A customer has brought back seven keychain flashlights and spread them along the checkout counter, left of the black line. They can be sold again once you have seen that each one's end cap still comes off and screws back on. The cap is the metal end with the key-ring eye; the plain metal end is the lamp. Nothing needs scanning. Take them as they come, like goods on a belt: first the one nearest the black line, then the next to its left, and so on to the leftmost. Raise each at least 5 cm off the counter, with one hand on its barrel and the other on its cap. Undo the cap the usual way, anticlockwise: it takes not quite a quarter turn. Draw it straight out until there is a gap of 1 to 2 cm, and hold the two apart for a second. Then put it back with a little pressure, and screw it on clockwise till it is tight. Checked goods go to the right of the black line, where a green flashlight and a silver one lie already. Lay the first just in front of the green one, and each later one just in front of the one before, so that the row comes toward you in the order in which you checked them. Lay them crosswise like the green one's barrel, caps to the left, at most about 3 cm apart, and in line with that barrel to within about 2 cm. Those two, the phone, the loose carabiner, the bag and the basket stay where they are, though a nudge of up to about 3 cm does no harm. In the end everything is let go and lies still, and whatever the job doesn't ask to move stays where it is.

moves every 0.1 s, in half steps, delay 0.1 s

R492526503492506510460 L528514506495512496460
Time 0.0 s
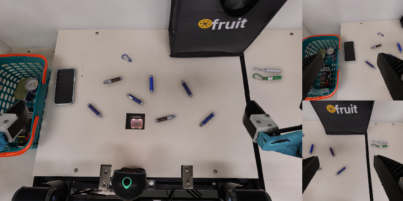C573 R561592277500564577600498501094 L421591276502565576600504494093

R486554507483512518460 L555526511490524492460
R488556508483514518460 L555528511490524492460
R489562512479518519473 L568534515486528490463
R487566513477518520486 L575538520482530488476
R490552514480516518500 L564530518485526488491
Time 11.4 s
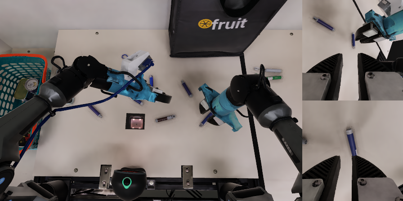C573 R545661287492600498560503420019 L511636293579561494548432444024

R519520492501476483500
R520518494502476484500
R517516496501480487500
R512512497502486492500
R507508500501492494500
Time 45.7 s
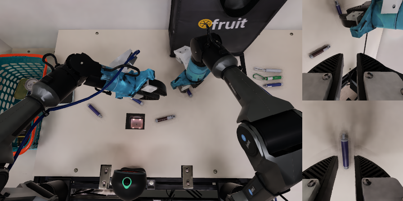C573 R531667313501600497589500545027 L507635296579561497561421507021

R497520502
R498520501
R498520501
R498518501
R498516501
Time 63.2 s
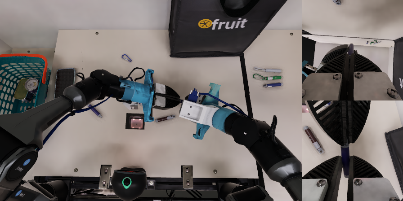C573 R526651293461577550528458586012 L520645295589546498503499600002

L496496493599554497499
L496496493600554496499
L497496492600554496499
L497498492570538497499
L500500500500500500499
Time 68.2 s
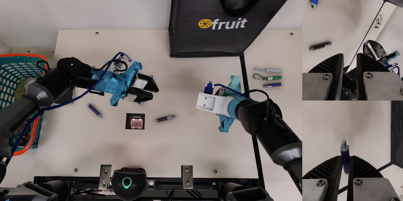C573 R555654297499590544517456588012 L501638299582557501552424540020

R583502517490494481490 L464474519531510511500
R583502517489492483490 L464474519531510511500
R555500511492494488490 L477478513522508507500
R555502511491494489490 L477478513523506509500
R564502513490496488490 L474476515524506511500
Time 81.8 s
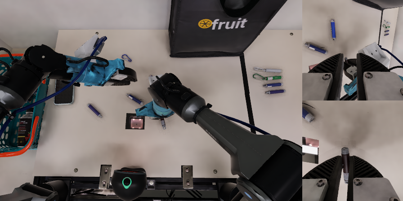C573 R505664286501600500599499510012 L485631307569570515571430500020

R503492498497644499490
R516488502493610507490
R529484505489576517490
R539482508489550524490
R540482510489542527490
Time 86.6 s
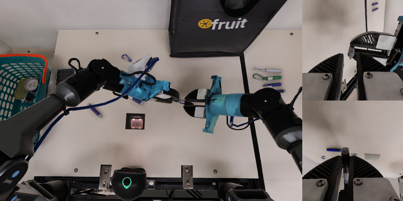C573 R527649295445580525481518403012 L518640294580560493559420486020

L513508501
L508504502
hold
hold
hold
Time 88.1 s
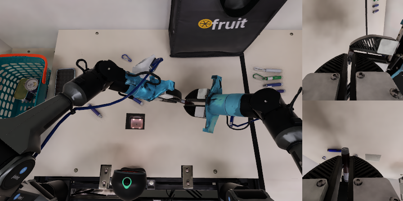C573 R528650296446580526481518404012 L521642295580560494559420488006

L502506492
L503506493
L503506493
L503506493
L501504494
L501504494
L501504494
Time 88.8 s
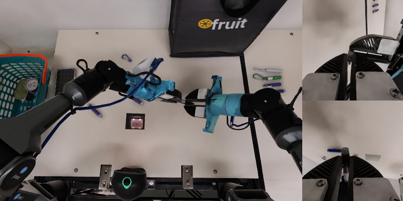C573 R528650295446580526481518404012 L521642294580560494559420487006

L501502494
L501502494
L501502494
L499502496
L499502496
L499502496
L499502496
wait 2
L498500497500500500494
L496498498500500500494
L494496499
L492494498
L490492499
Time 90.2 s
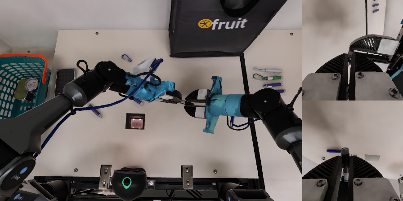C573 R528650295446580525481518403012 L521642294580559494559420488005

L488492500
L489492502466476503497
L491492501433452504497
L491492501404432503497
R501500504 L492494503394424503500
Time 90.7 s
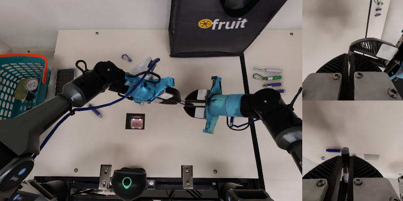C573 R527650295445580525481517403012 L521642294580559494559421513003

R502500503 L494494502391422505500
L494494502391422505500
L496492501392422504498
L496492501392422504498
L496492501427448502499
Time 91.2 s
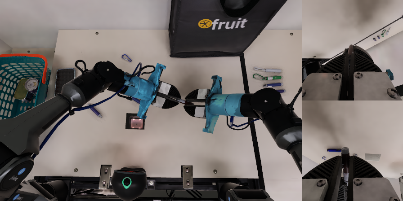C573 R528650295446580526480518404012 L520643295581559496531463588002

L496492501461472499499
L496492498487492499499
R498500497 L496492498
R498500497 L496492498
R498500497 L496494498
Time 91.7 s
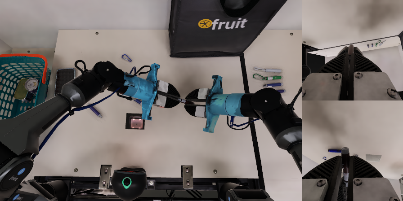C573 R528650296446580526480518404012 L520643295581559497515484598002

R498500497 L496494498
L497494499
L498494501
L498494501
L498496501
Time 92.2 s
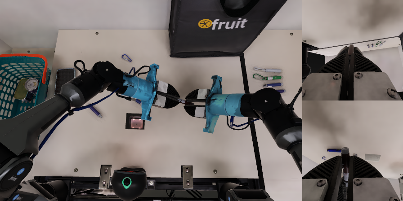C573 R528650295446580526481518404012 L519643295581559496514486598002

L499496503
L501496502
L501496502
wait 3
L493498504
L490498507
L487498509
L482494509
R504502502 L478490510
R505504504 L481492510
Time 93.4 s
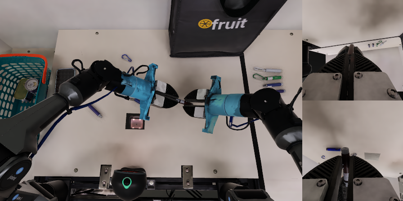C573 R527649295445579525481518403012 L518642294581558495515488598002

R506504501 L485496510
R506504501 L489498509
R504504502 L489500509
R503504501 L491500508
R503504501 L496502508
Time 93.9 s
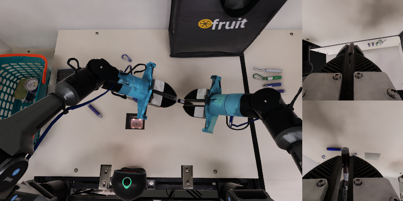C573 R527649295445579525481518403012 L517641294581558495515487598002

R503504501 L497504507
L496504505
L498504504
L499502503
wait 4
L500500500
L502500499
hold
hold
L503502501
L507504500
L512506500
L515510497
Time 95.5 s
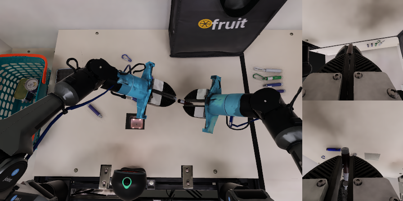C573 R527649295445580525481518403012 L516641295581558496514486598002

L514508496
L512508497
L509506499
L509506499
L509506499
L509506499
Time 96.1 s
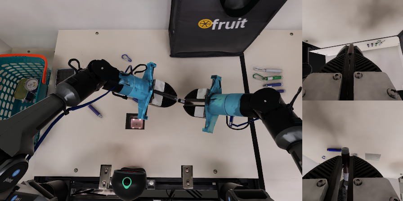C573 R527649296445580526481518404012 L517641295581558496515485598002

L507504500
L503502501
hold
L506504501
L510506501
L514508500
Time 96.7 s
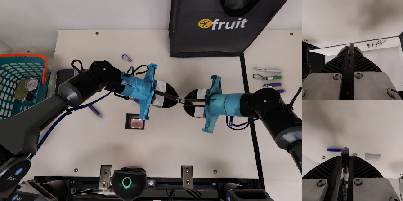C573 R527649295445580526481518403012 L518642295581558496514487598002

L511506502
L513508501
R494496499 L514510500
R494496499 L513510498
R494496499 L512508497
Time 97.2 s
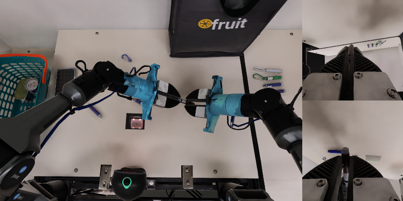C573 R528650296447580526480518404012 L520643295581558496515486598002

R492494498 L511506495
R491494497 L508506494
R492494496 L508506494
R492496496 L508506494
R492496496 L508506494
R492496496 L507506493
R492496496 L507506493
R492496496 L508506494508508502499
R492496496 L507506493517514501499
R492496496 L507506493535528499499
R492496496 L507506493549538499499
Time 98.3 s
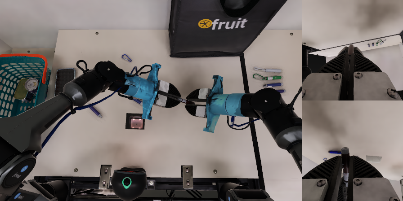C573 R529650296447580527480518404012 L521643295581558496520477595002

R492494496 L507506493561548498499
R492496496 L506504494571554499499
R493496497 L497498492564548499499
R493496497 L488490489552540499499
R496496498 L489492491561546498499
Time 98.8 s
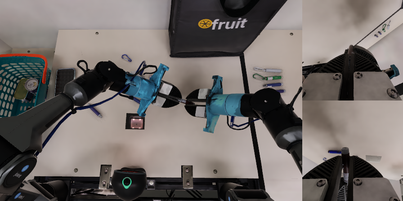C573 R528650296447580526480518404012 L521643295581558495546441567002

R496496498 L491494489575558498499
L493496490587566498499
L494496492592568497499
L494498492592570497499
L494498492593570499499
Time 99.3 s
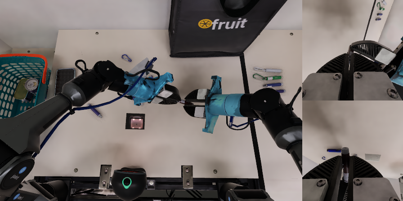C573 R527650295445580526480517404012 L520642295581559494559419503002

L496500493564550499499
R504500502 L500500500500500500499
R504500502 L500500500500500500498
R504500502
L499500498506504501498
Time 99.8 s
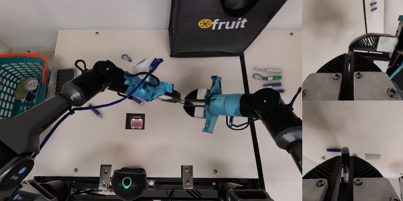C573 R527650295445580525480517403012 L520642294581559494557420481002

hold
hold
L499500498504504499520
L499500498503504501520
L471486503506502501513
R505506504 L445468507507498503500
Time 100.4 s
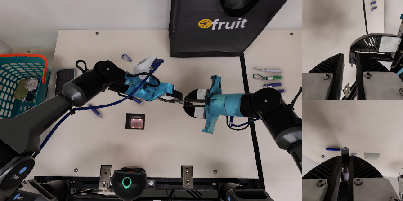C573 R527649295445579525481517403012 L520642294580559494557421478020

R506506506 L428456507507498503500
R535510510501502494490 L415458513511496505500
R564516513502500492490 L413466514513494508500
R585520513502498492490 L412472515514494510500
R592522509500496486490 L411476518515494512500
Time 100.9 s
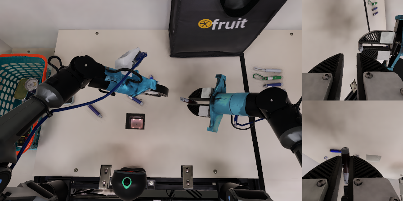C573 R532649297446580527481520404012 L507636298578563502561425473020

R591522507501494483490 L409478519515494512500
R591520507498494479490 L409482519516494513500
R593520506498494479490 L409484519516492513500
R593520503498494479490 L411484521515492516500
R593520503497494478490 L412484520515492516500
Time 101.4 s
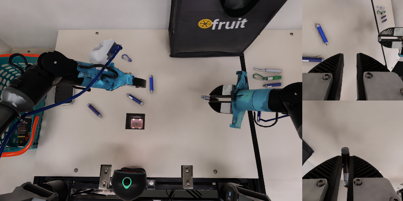C573 R551651300455585528486524404012 L490632304572568514568435467020

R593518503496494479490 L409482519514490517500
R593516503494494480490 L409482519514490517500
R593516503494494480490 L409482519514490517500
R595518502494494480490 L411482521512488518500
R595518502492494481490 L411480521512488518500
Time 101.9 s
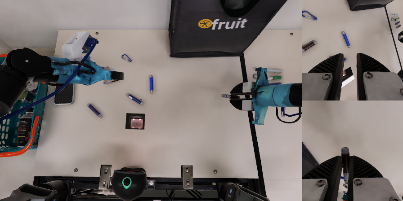C573 R569653302467590526493526404012 L473630309562574526578447465020

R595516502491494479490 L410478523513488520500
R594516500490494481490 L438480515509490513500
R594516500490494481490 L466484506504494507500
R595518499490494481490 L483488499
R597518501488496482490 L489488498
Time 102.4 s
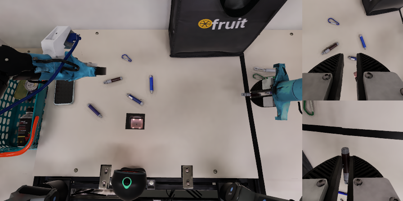C573 R588654304478595522500523403012 L461629313553578533584458466020

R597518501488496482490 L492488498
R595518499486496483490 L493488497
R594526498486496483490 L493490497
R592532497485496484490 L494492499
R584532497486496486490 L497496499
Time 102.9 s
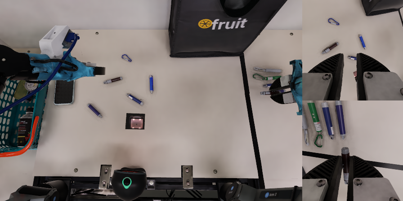C573 R606657307489598516505517402012 L461628312553578533584458466020

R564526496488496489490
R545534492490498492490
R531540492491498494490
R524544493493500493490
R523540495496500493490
